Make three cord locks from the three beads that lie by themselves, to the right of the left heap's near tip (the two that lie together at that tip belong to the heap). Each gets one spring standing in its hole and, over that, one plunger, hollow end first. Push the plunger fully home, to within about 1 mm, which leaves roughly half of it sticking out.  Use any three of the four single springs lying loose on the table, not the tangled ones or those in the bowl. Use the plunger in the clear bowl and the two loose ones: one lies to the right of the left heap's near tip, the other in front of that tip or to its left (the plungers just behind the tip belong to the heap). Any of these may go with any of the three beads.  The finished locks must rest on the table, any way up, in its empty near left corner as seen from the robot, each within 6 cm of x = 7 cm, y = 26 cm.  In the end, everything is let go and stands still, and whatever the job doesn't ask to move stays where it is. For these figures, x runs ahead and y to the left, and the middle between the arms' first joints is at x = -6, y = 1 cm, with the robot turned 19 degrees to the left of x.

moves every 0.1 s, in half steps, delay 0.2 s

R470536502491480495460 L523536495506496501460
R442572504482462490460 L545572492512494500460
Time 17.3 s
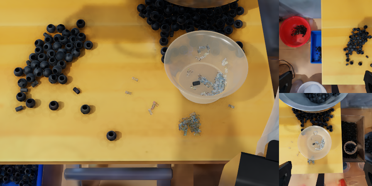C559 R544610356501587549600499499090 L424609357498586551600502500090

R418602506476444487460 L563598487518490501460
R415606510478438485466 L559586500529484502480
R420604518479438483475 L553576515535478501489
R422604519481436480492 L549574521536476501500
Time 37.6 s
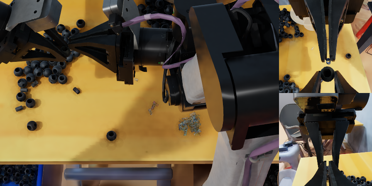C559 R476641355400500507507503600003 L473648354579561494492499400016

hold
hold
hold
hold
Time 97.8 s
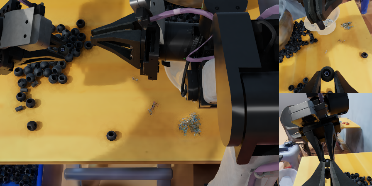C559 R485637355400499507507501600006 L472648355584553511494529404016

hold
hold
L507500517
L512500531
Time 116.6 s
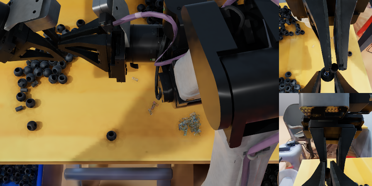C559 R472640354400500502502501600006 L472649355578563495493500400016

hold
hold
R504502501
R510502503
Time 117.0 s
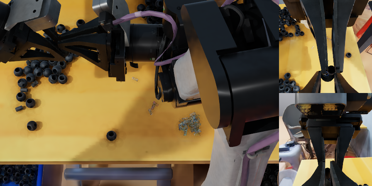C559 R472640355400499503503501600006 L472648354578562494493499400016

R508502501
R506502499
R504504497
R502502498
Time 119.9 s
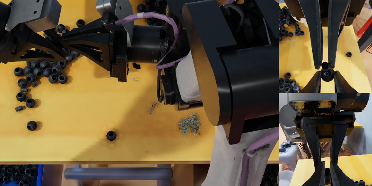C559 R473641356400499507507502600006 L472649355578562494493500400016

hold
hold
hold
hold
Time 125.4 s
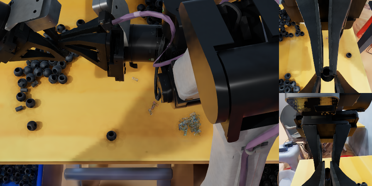C559 R472641356400500505505502600006 L472648354578562494493500400016

hold
R500500498500496500495
hold
hold
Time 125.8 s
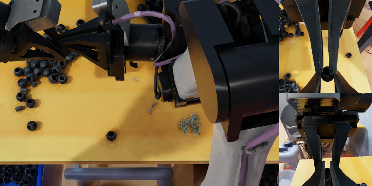C559 R472641356400499504504501600006 L472648354578562494493500400016

R499504496
R499504496
R500504498
hold
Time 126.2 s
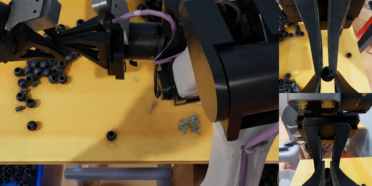C559 R472641356400499503503501600006 L472648354578562494493500400016

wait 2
R502504498498504498495
R502504498
R502504498
hold
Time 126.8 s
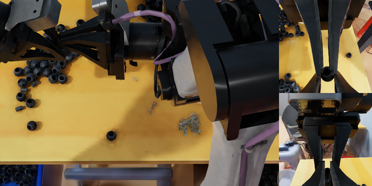C559 R472641356400499503503501600006 L472648354578562494493500400016

hold
hold
hold
hold
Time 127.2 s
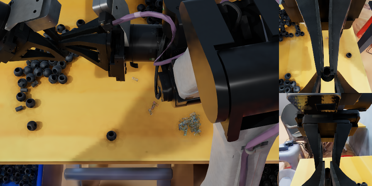C559 R472642356400500504504501600006 L472648354578562494493500400016

hold
R499498496500496502495
R497498494500494502495
R497498496500494502495
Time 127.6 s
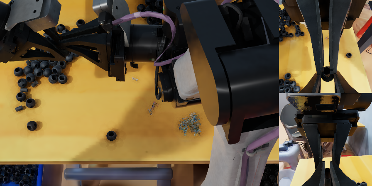C559 R472641356400500505505501600006 L472648354578562494493500400016

hold
hold
R497500496
hold
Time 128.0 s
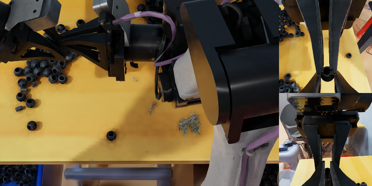C559 R472641356400500504504501600006 L472648354579561494493500400016

hold
hold
hold
hold
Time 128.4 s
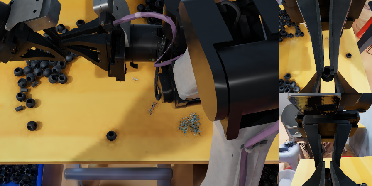C559 R472641356400499504504501600006 L472648354579561494493499400016

R500502498
R500504500498498498495
R500506500
R500508500
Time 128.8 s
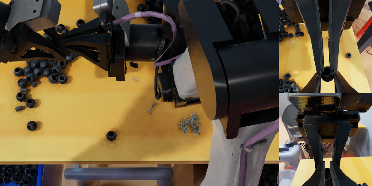C559 R472641356400499503503501600006 L472648354579561494493499400016

R500510500496500499495 L500498502
R500512500 L500496502
R500514500 L500494502
R500512500496500499495 L500492502
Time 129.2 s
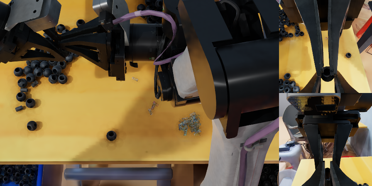C559 R472642356400499502502502600006 L472648354578562494493499400016

R500512502 L500492502
R500510502 L500490502
R500510500 L500490502
R500510500496502499495 L502490502
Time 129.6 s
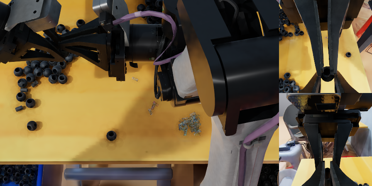C559 R472642356400499501501502600006 L472649354578562494493499400016

R500510502496502499495 L502490502
R500510502496502499495 L503490504
R500510502496502499495 L501492504
R500510502496502499495 L501492504
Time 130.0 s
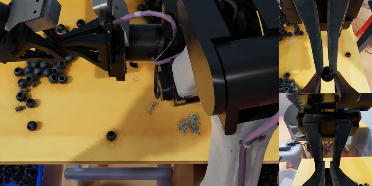C559 R472642356400499501501502600006 L472648354578562494493499400016

R500508502 L503494504
R502504500 L504496501
R502504500 L502496502
R506498499 L502502502
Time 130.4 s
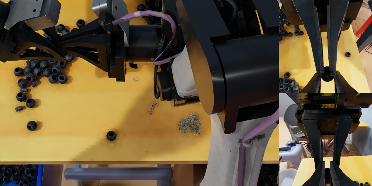C559 R472643356400500501501503600006 L472648354578563494493499400016

R512492498 L502506502
R522488497496502499514 L502510500
R530486496 L502514500
R549480491 L494518499
R566472493506500501491 L483526494
R559488504497518490500 L445550482494476503490
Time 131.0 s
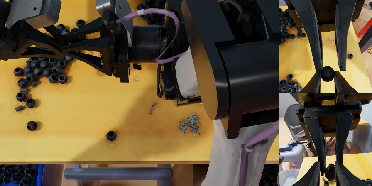C559 R474643355400501501501508600018 L473647355579561495493501400016

R546508512485536480504 L409572471492454503490
R533530518475546467507 L385588460491436505490
R532554526467552456500 L382578466497430507490
R535572533464552443500 L385576476499430506490
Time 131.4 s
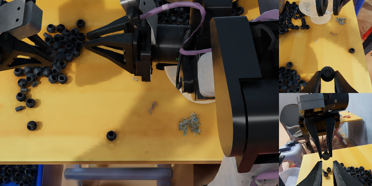C559 R483641356401505511511513599015 L464653353580559507508500400016

R538566537466548434500 L385580476497430507490
R538552539475538427500 L400586478497444505490
R539548533477528423500 L410590477497458507490
R542548526479520420500 L428594478497476507490
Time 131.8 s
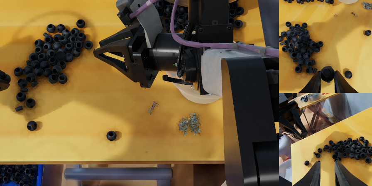C559 R486651359410534528537526589017 L445663349572559537546500411016

R546548524478514418500 L442600476495490505490
R547552520478506416500 L462592475495500505490
R547548518480502416500 L476580475497504507490
R549540517482494416500 L489560479499506508490
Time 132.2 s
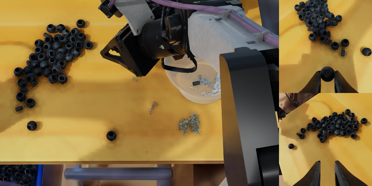C559 R489657362431567526552521583017 L432675348565559548561499420016

R549534517482490418500 L495548480497506508490
R551530519482484420500 L503536479495504507490
R551530519483480422500 L507530477492504503490
R549534515486478431500 L508526475490502503490
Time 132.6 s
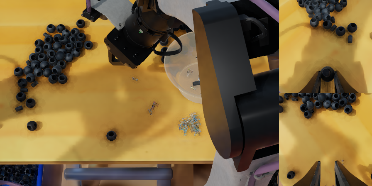C559 R493665364462592512553512584017 L429681348564559549560502420016

R544538512490480441500 L510526472488502502490
R538550509496486460500 L510524472488502500490
R528558512501492476500 L512524472486502500490
R519538518506496487500 L510522474486500500490
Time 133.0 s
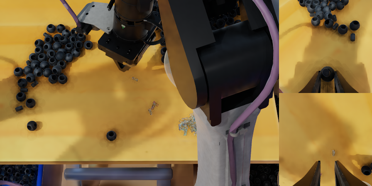C559 R496672366489599499547506588017 L428682349564559550559504419016

R511518519509498493500 L509516479488500502490
R505500521512498496500 L504510487492500501490
R503494522512498498500 L499504494
R503492518510498501500
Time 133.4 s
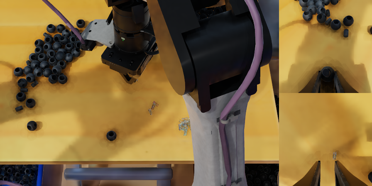C559 R499680365499600495544505590017 L430684346564561547559501419016

R502494516508500499500
R502492514508500499500
R502492512506500499500
R501492508
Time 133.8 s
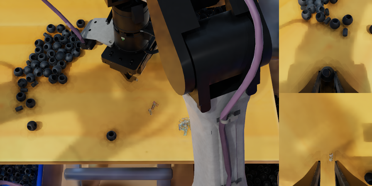C559 R499680366500600497544503590017 L430684346564561547559500419016

R501492506
R501492504
R499492504
R499492504
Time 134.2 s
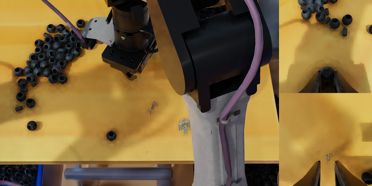C559 R499680366501600498543501590017 L430684345564561546559500419016

R499494504
R499494504
R498494502
R498496502
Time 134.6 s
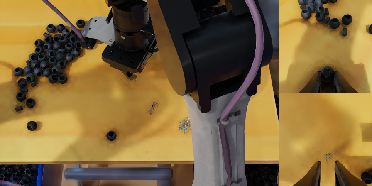C559 R499680367501600498543501590017 L430684345564561546559500419016

hold
hold
hold
L500502500500500500514
L500502502500500500509
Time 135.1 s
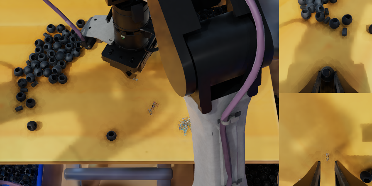C559 R499680367500600499543501590017 L430684345564561546559500419016

L500502502502500500506
L497502505
hold
hold
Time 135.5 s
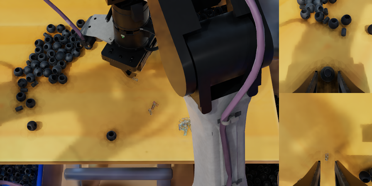C559 R499679367500600499543500590017 L430684345564561546559499419025

hold
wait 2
L498490502
L498478502
L498454502
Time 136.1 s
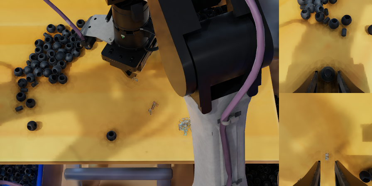C559 R499679367500600499543501590017 L430684345565561546559499419024

L498430502
L526418500501510504506
L556422494499518506506
R496510503 L571444488492534515500
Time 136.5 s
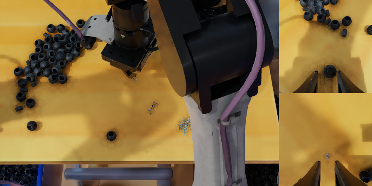C559 R499679367500600499543501590017 L428680345562564546558502419025

R493516505 L566464484487546522500
R493522507 L552480484486554530500
R493526507 L542486486489560538500
R493532505 L540488484494566543500
